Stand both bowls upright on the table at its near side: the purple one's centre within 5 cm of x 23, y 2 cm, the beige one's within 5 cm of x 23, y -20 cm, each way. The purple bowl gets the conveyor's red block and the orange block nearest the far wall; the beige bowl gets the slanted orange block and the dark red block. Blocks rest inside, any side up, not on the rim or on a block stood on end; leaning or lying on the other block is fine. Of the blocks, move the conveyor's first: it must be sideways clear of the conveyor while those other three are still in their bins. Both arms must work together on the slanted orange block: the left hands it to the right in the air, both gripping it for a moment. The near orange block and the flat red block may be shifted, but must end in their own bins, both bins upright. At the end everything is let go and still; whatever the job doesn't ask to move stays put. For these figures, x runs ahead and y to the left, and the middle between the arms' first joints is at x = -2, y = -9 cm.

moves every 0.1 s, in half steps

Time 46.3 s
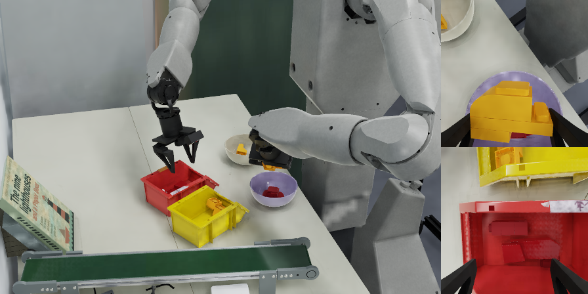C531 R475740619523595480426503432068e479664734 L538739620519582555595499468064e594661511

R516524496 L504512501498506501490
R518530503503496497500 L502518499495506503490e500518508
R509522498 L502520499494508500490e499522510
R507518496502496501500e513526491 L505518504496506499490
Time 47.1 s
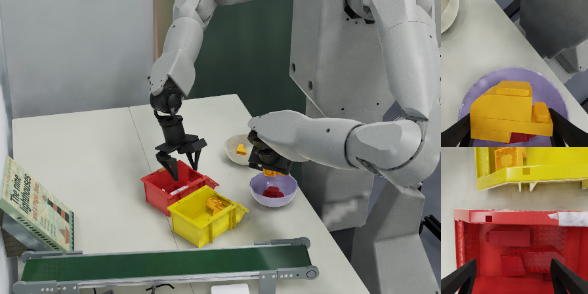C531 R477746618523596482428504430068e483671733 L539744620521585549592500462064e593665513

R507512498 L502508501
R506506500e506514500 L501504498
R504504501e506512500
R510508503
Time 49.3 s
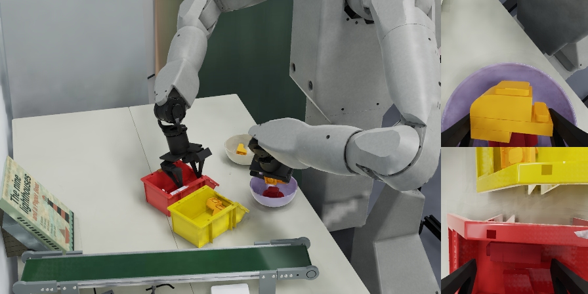C531 R480753618524596483430505429068e486677732 L540751620521586547592498461064e593669514

R503512497 L501510504
R505512497 L501512504
R503514497 L503514505
R502512494 L503512505
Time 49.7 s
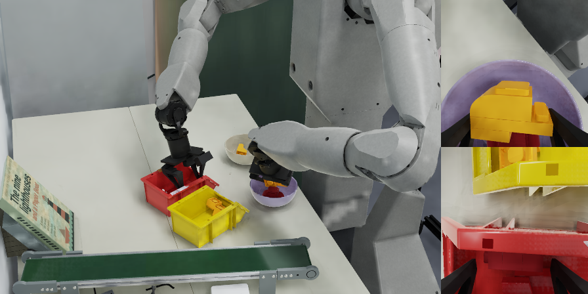C531 R481756618524596483430505429068e487678731 L540753620521586547592498461064e593670515

R504512495 L501512504
R504514495e509516497 L499512504
R503512497e511516497 L499512504
R509516498 L497510503
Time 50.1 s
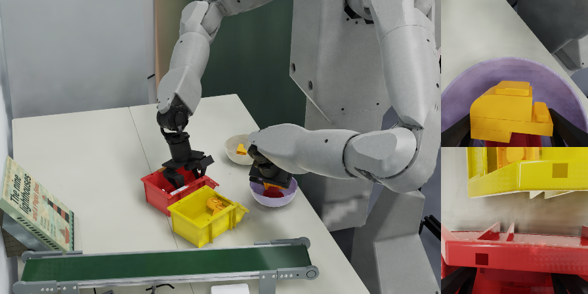C531 R481759618523596483430505429068e488680730 L540755620521586547592498461064e593671515

R505514497 L495512503
R501510496 L493510502
R501506496498498499460 L497506503
R501502498498498499460 L501502504
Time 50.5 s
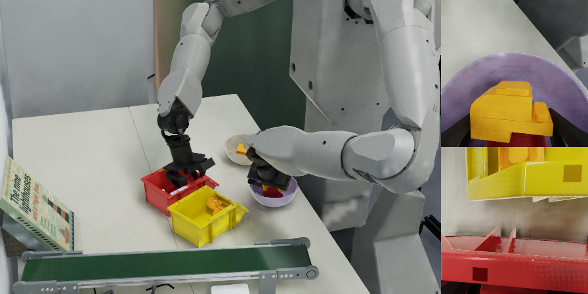C531 R482760617524596483431505428055e489681730 L539757619521586547592498461064e592671516

R498500499500500500460 L501500504
R499500498500502500460 L501500504
R499500498500502500460
hold
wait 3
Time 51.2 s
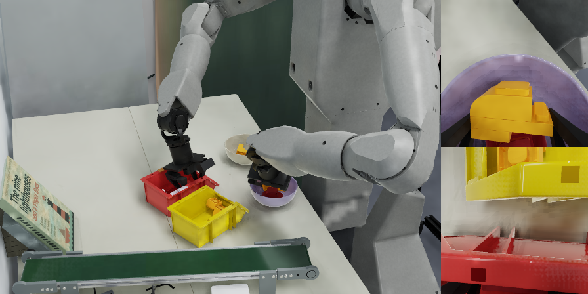C531 R482760617524596483431505428055e489681730 L539757620521586547592499461064e592672516

R495484503 L500500500500500500514
R492468506 L500500500500500500512
R489446509498500499490 L500500500500500500511
R482432511497502497490
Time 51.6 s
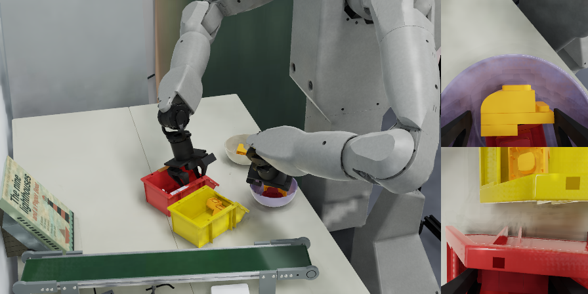C531 R483755618526595483431506428055e488680732 L539757620521586547592499461074e593671516

R480402511490510493490 L495476488502496499500
R488386513483516487490 L489452474506490500500
R515418534486510485490 L486438456504486499500
R536460554491502489490 L485442439500484500500
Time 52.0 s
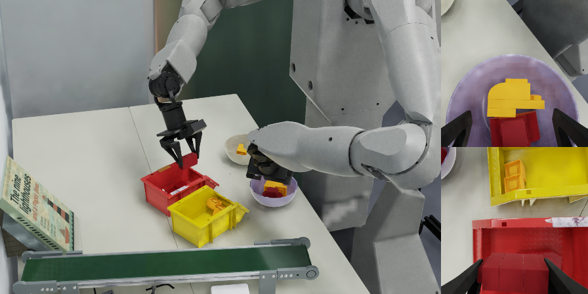C531 R481735620530590470426503433055e488676742 L538748616519583552594499467074e597666513

R551484559493500489490e535510573 L487446444500486500500
R562498558493498489490e540516570 L494452444498488499500
R560506557494494492490 L499456441498490501500
R558508559495494494490 L500458435496490501500e551454482
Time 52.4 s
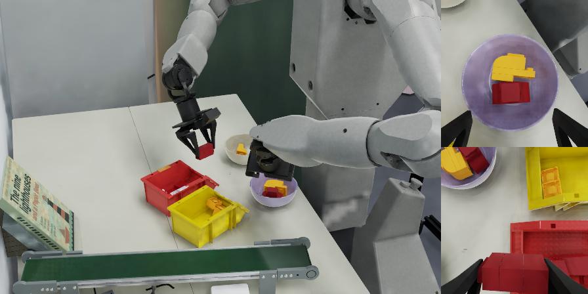C531 R492734631536587466427504432055e495677755 L536739606514584553597500474074e604657509

R535502537 L501474454496494501500e538472490
R539504539497496497490 L504480464498494499500
R548502543493494496490 L516482467499494498500
R559502555493494494490 L509470457498494499500
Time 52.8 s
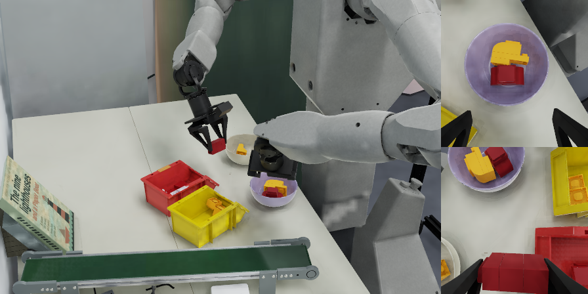C531 R500734638539585464430502429055e499676763 L537734599512584553598499478074e610652507

R537506544497498495490 L501480461496494501500
R536504540497496495490 L498484470
R548502543495494496490 L499484475498496499500
R559500553493494494490e544494557 L500480473
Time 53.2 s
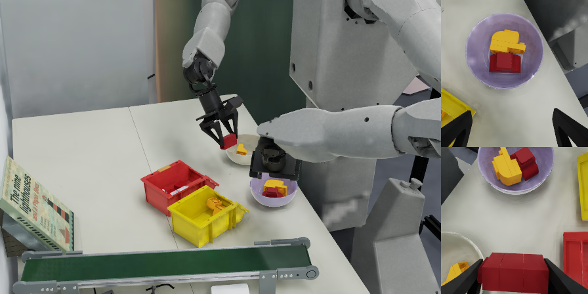C531 R509735646542582462432501427055e505674772 L537731594511585552598499481074e614647506

R537504542497496495490e534498539 L499484477498496501500
R541508544497496495490 L500492485
R549504546495494496490 L501496496
R554500556495494496490
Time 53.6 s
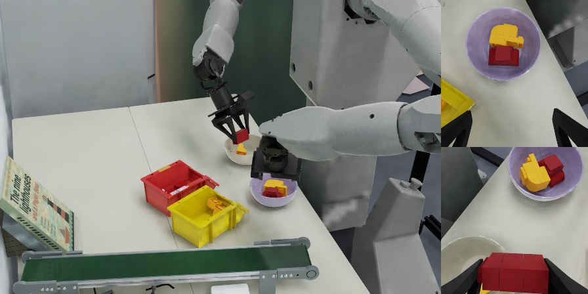C531 R517736654545580460434500425055e512673780 L537730591510585551598499482074e616645505

R536504542
R533510535499494498490
R535510529495492496490
R535510531497494497490
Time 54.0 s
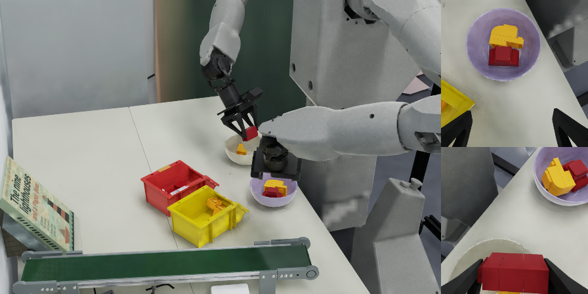C531 R524738661548578460437499423055e516670786 L537730591510585551598499482074e616645505

R523510528501496498490
R512514514499494498490
R507518506498492499490
R503520503500492500490
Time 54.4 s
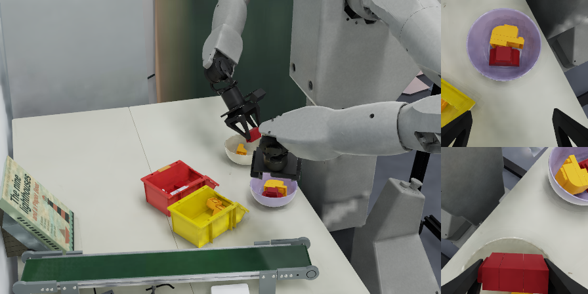C531 R526741663550577461440499420055e518670788 L537730591510585551598499482074e616645505

R505516504501492498490
R506510502
R503510503500496500490
R503512503500494500490
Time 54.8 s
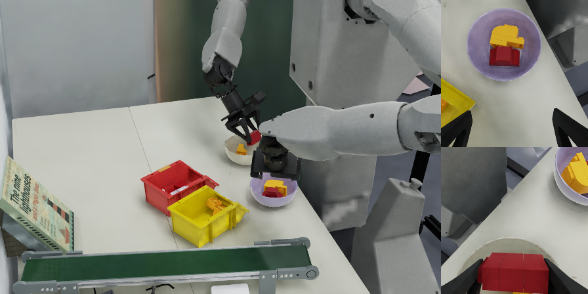C531 R527743664552577462442499418055e517671787 L537730591510585551598499482074e616645505

R503516503502494501490
R502512501
R502504499e506510495
Re506508500
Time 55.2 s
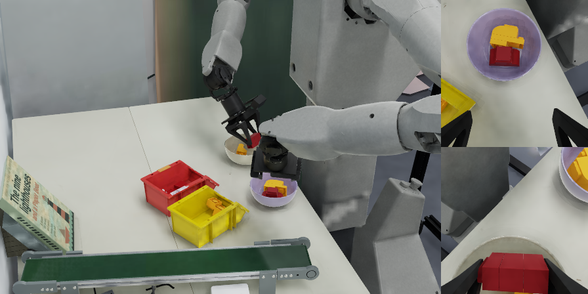C531 R527745664552577464443500417055e517672786 L537730591510585551598499482074e616645505

R506500502
R503500503
R503500503
hold
hold
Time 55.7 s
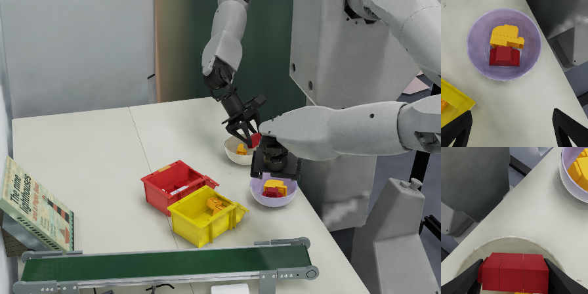C531 R527746664552577464444500417055e518673786 L537730591510585551598499482074e616645505

hold
R499518502500498500490
R501534502
R501540502
R504536499
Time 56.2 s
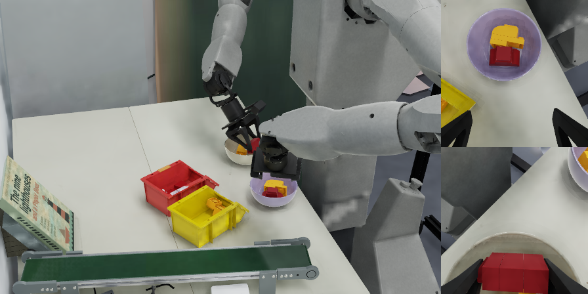C531 R527751665553577465445500417055e518674785 L537730591510585551598499482074e616645505

R501528498
R498524499
R495520503
R493520504
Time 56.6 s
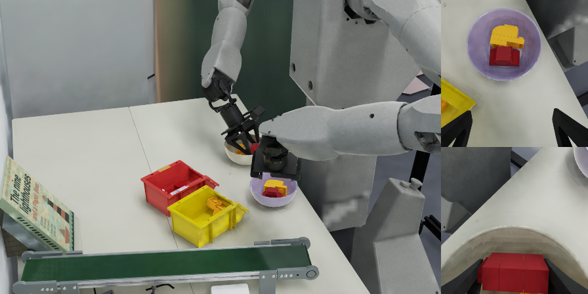C531 R526756665553577465445500417055e519676784 L537730591510585551598499482074e616645505

R496512501498500499514
R498504499498500499512
R501500498500502500511
hold
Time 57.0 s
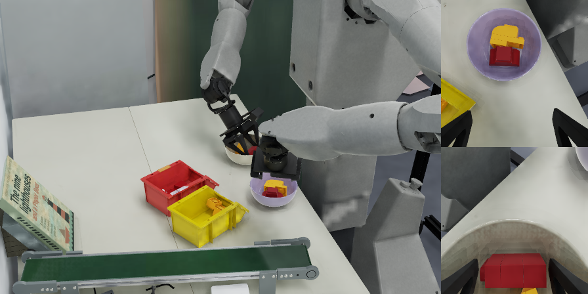C531 R526757665553577465445500416065e519676784 L537730591510585551598499482074e616645505

hold
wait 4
R485480508499504498500
R470460518497510495500
R451438538499516498500
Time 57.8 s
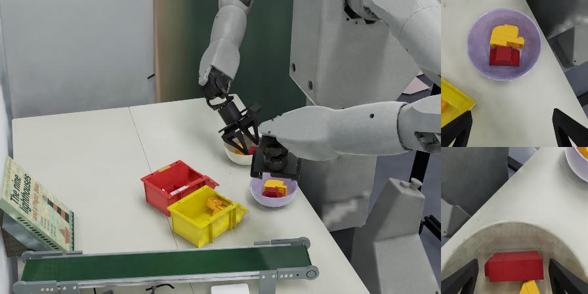C531 R524752667554575461441501419065e520673787 L537730591510585551598499482074e616645505

R445430551502518501500
R448426562508516509500
R451430567512516514500
R460436563512514516500
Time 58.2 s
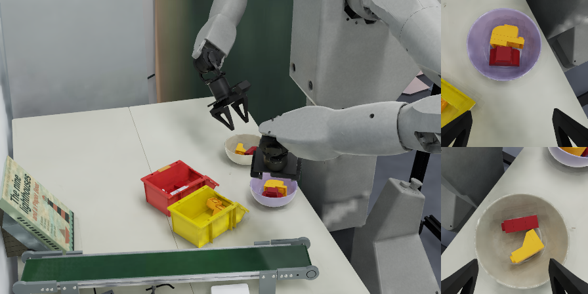C531 R515738678545579459432501427065e523659797 L537730591510585551598499482074e616645505

R465444556512512514500
R472456544511508512500e524456530
R478464533508506509500
R494486519503504503500
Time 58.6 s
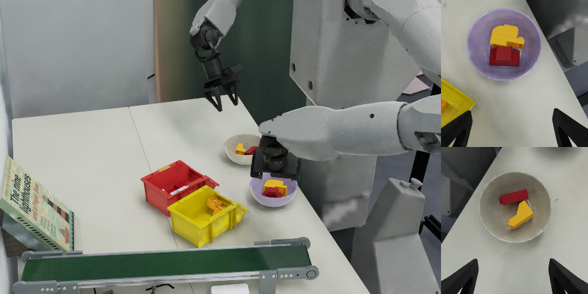C531 R507729685535585461428498431065e526650802 L537730591510585551598499482074e616645505

R511504514
R503502505
hold
hold
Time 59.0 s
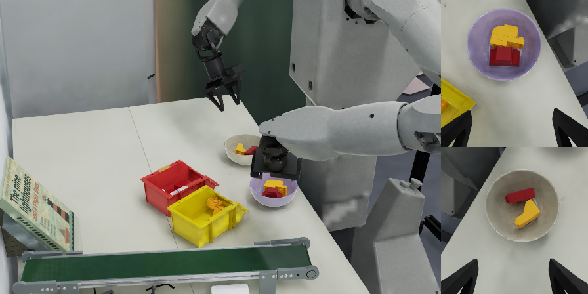C531 R508729686535585462427500431065e527649803 L537730591510585551598499482074e616645505

hold
hold
hold
hold
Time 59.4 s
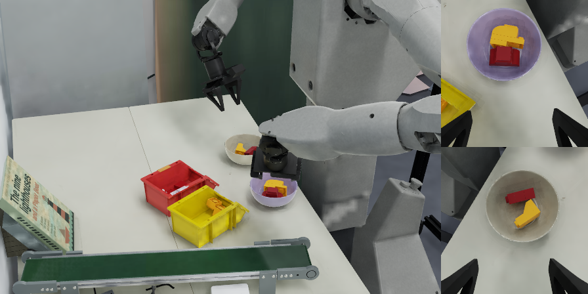C531 R509729686536585462427500431065e527649803 L537730591510585551598499482074e616645505

hold
hold
hold
hold
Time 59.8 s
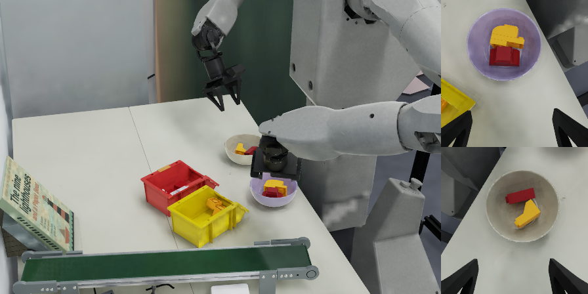C531 R509729686536585462427500431065e527649803 L537730591510585551598499482074e616645505

hold
hold
hold
hold
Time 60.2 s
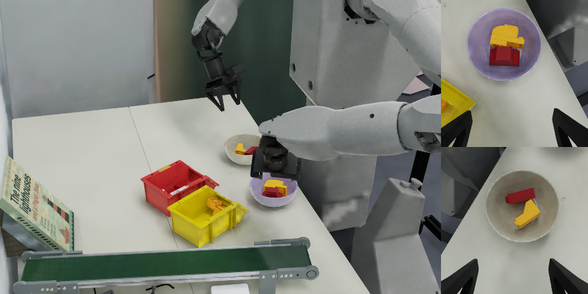C531 R509729686536585462427500431065e527649803 L537730591510585551598499482074e616645505

done
